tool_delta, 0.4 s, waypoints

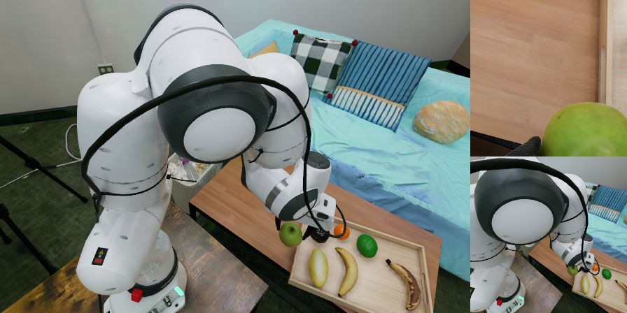R 207 761 400, 2 100 -1, 93 -2 -36, 76. Camera 889, 2 71 70, 100 -3 0

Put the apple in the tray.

R497676513502500500489
